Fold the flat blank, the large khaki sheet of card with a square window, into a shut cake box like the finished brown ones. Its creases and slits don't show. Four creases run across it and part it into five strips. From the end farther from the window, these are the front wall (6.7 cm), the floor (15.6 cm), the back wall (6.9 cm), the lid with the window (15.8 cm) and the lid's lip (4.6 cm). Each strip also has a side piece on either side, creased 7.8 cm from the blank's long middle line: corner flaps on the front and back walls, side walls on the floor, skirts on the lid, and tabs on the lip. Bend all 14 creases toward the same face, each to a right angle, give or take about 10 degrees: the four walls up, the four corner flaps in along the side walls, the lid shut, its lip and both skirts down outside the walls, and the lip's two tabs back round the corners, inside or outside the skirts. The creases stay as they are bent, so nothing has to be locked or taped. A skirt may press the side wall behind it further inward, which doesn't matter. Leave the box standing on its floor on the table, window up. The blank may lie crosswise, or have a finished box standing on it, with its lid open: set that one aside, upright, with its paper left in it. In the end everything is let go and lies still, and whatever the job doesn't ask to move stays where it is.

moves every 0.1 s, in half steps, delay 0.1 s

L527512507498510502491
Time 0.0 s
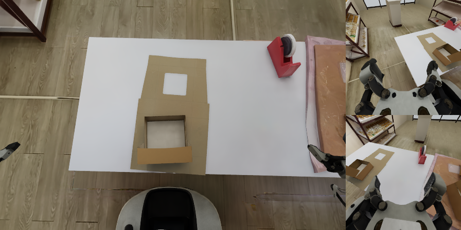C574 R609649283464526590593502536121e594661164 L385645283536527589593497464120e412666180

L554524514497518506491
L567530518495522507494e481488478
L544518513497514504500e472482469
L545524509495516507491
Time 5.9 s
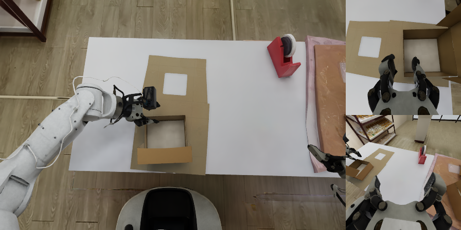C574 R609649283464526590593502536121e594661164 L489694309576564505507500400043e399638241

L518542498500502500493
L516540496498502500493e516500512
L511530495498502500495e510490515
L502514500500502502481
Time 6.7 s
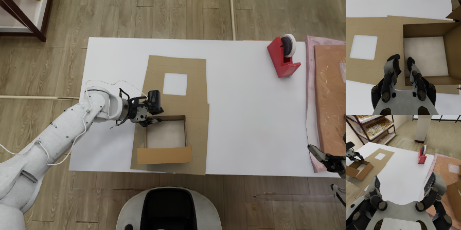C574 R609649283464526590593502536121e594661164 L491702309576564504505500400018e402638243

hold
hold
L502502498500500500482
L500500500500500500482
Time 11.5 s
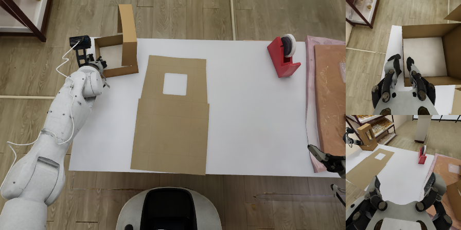C574 R609649283464526590593502536121e594661164 L423703371487564575598500518017e416642248

hold
hold
hold
L502500500500500500518
L500500500500500500518
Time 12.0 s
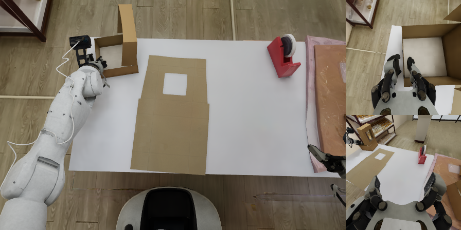C574 R609649283464526590593502536121e594661164 L423703371487565575598500518021e416641248

L500500500500500500512
hold
hold
hold
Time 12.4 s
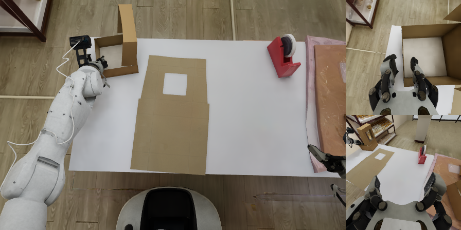C574 R609649283464526590593502536121e594661164 L423703371487565575598500518036e415642248

hold
L504472479
L507444459
L509454459
L510480467
L507496471
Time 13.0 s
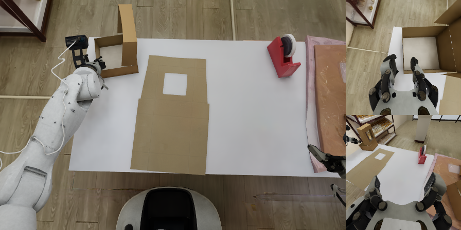C574 R609649283464526590593502536121e594661164 L424694365486564575598499518036e408643243

L503496475
L504498479
L502500484
L500500486
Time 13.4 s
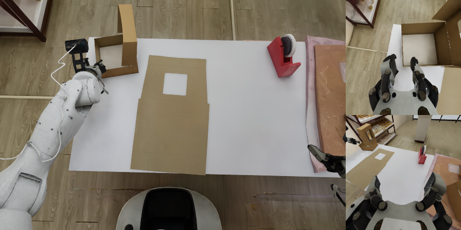C574 R609649283464526590593502536121e594661164 L426693360487564575598499518036e404644240

L500500486
L500500486
L501500488
L499502492
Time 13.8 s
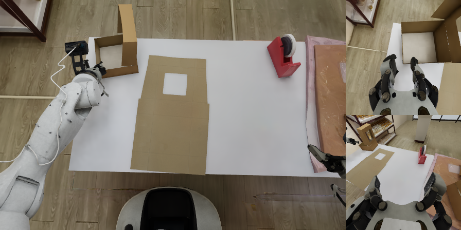C574 R609649283464526590593502536121e594661164 L426692358487564575598499518036e402644238

L500502496
L498504496
L498504496
L498504498
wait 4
R477518495489498505489 L516504482498514502500
R452538488477496511489 L534508466498526502500
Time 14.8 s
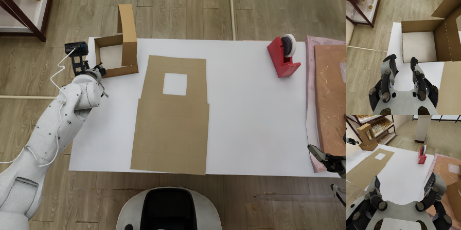C574 R608650283464528589593505536118e594660163 L427692357489564576599500514036e401644237

R452536488479494509493 L530508466498524502500
R452536488477492509489 L532508466498524502494
R446542486473494513490 L538506463496530502494
R452534488479494511493 L532508468496524500500
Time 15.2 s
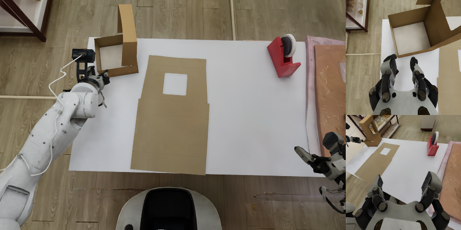C574 R599657281459538583591517537106e595658161 L433694350501565576600502497032e396644233

R452534488479494509488 L528506468498524502500
R446542486475494511489 L538508461498530502500
R452536488479494511493 L530508468498524502500
R452536486477494511489 L530506468498524502494
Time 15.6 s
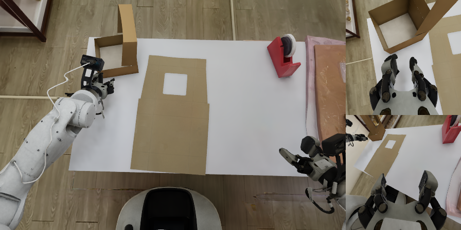C574 R589665278452548574588531536092e597656160 L440696343515567573597503477030e391642229

R446540484473492511489 L538506463498528502494
R452532488479492509493 L530506468498522500500
R454534487479494511489 L530506468496524500500
R446540484475494513490 L536506463496530502500
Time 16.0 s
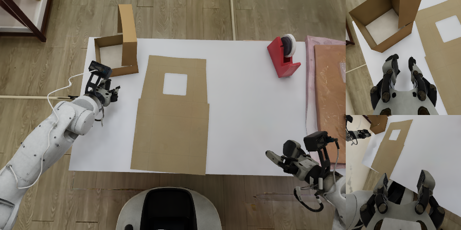C574 R579672276446555563584544533079e601654161 L447697336527569567591503459025e389641227

R452534488479494511493e527480507 L531504470498524502500e497504490
R452534490479494511488e531478510 L531502470500524502494e497504490
R448544484473494511489 L538506463498528500494
R456536485477494509493 L530506468498524502500
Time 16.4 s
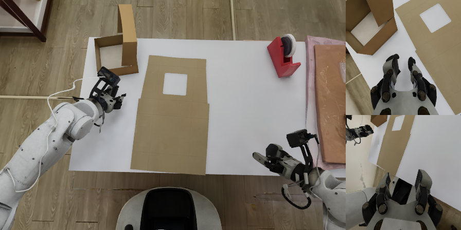C574 R570679273440560553579554529066e604651163 L453698330537570561583504444021e388641226

R454534487479494511489 L528504468498524502500
R446538486475494513490 L536504465498530502500
R454534487479494511493e523490525 L529502472498524500500
R456532489479494509488e526488529 L529502472498522502493
